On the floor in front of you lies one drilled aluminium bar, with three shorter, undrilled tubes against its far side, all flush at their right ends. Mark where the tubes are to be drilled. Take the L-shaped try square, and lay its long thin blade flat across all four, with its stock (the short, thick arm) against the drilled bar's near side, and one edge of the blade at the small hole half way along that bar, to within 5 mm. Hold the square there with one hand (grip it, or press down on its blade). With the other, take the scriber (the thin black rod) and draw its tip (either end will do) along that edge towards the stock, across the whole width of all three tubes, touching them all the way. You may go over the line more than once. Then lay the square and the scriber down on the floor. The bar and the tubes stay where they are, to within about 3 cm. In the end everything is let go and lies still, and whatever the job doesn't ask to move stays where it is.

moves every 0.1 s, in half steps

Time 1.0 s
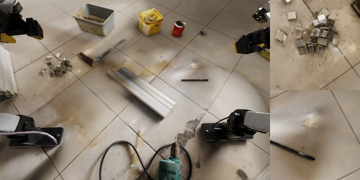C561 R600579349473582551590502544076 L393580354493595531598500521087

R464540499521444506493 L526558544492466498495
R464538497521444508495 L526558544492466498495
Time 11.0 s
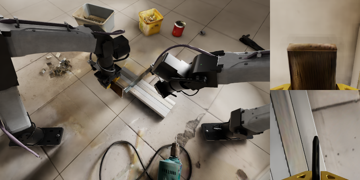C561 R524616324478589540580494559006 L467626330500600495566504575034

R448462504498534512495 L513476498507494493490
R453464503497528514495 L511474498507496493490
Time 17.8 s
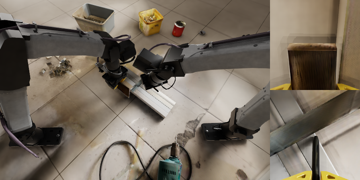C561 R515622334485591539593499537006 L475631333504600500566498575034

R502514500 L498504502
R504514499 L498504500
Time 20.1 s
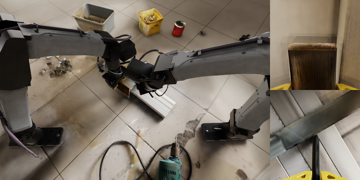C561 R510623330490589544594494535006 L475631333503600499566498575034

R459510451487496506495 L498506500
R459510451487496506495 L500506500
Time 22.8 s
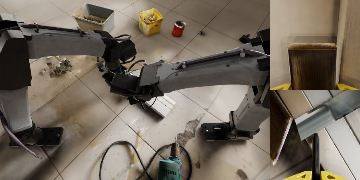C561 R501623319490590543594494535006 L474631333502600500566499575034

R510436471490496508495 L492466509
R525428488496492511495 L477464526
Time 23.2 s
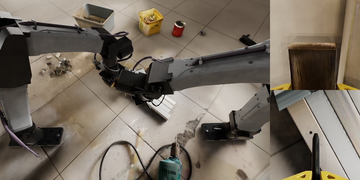C561 R506619317488591540592496538006 L469630337499600498565502576034

R550436546517486516495 L447462563503502493490
R555446551520484512495 L449460561504504491490
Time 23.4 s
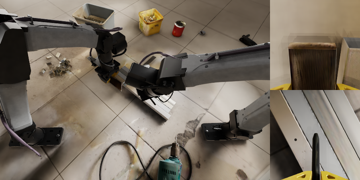C561 R509617320484590541592498540006 L464630341499600497563503577034

R558452548522482512495 L452458558504506491490
R560464546522482510495 L454456560506506489490
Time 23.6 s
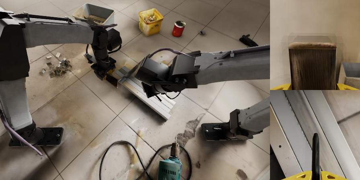C561 R515615325479587545590499543006 L458630346498600496563504577034

R565474543521482508495 L455454565506506489490
R565480541519482508495 L457454565506506489490
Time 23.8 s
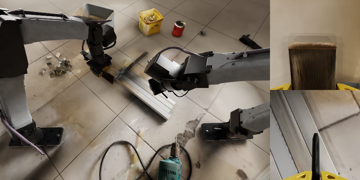C561 R520615328476585548589499545006 L454629349498600496563504578034

R564484539519482508495 L456458567506506489490
R560484536518482510495 L455468565506506489490
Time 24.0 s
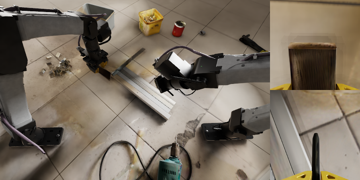C561 R527617332473582551588499548006 L448628355499600496563503578034

R559486534517480507495 L453474562506506491490
R559490534517480507495 L453474562506506491490
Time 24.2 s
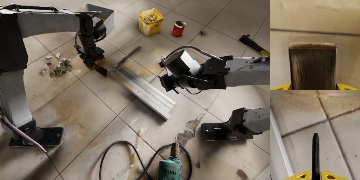C561 R533618336470579553586499550006 L443628360499600496562504578034

R555494533517480509495 L453474562506506491490
R551502530517478509495 L453474564506506491490
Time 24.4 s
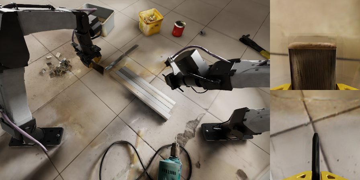C561 R537619339468577555586499552006 L439629363499600495562504578034

R548508528515478509495 L453474564508506491490
R546512525515476509495 L453474564508506491490
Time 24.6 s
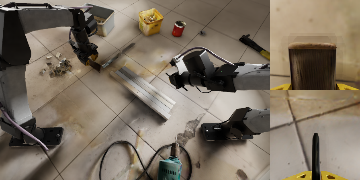C561 R544622342464574557584499554006 L433629369499600495562504578034

R544512525515476509495 L451472564508506491490
R542512524514476511495 L451478564508504491490
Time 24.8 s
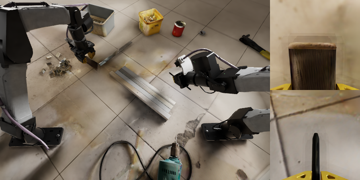C561 R550624346461571559583499556006 L428630373500600495562504578034

R540512524514476511495 L451484566508504491490
R533524521513476509495 L456494561507504493490
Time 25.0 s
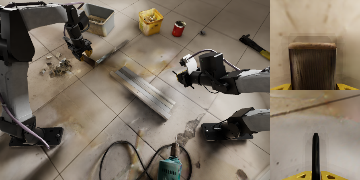C561 R555626349458567561582499558006 L423632378500600495562504579034

R526540513509476508495 L458502557507506493490
R513536505505478505495 L473500544507506493490
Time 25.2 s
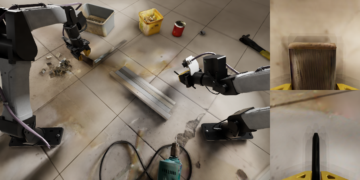C561 R559630350455565561580499560006 L420634381500600494562504578034

R502526500503480505495 L486496532510506492490
R492508500505484505495 L494492521507504493490
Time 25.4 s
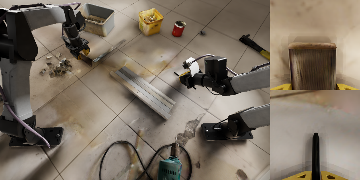C561 R559632351452564560578498563006 L419635383500600495563503578034

R491508496501490504495 L497496514505502495490
R493506493498492502495 L500494510503502494490
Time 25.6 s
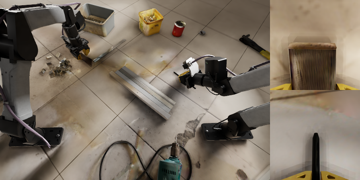C561 R559632352450562561576498564006 L418635383500600496563503577034

R494504491496496501495 L500494508503500494490
R496504491496496501514 L500494508503500494514
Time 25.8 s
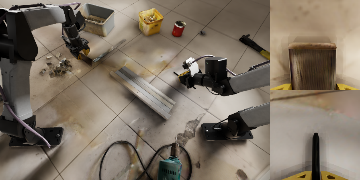C561 R559632352450562560576498565007 L418635383500600496563503577034

R496504491496496501514 L500494508503500494509
R495502493496496501510 L500494508503500494508
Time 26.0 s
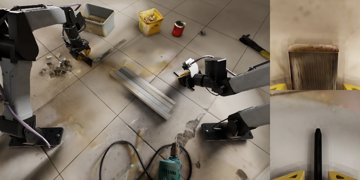C561 R559633351450563559576499565018 L418636383500600495563504577044

R496496497 L500486510505500493500
R496496499 L502484511507500493500
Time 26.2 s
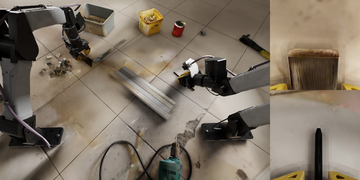C561 R558633351450563559575499566018 L418636383500600495563504577043

R496496499 L505484507505500495500
R498482500 L506470501
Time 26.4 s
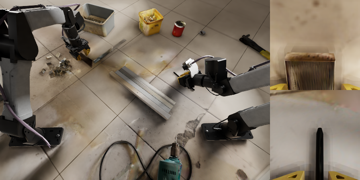C561 R558633350449564558575499566018 L418636384501600496563502578043

R498468500 L506456499
R502444498504502501508 L505432505505502497507
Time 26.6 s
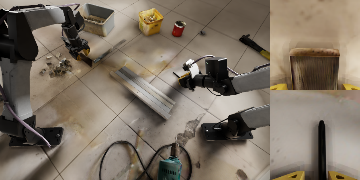C561 R559633347450567554575502567020 L418635383502600494563504577044

R505420507510502502508 L506412511509502498507
R505400517517502505511 L505404515511500498511
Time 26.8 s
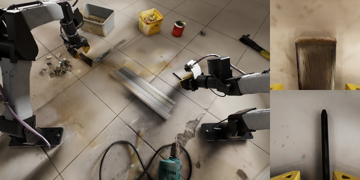C561 R560630344450570552575504566027 L418630383502600494563504577051

R503390527521502506508 L506404513511500498508
R501414529519502506500 L504426513511500498500
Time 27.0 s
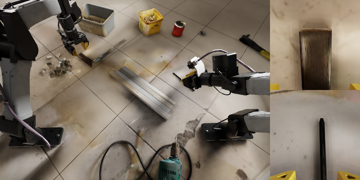C561 R561626344450569553575504566033 L418625383502600494563504577057

R496438530520500504500 L504452511509500498500
R495458527516500503500 L503470505506500499500
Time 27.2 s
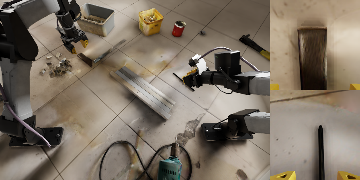C561 R561623345450567554575503566033 L418622384502600495563502577057

R495464526514500503500 L503474505506500499500
R495464526514502503500 L502476502
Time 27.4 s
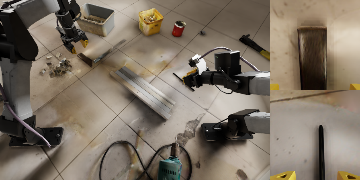C561 R561622345450567554575503566033 L418622384502600496563502577057

R497464526514502503500 L502476502
R498470522512502502500 L502478502
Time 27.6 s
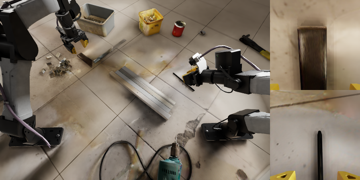C561 R560620346449566556575502566033 L418622384502600496563502577057

R499478516510502502500 L502478502
R500488510 L502482502
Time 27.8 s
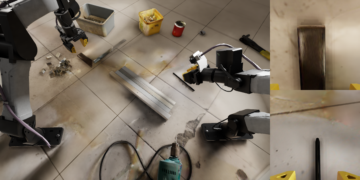C561 R560619347449564557575501566033 L418621385503600497563501577057

R503496505 L502490502
R504498503
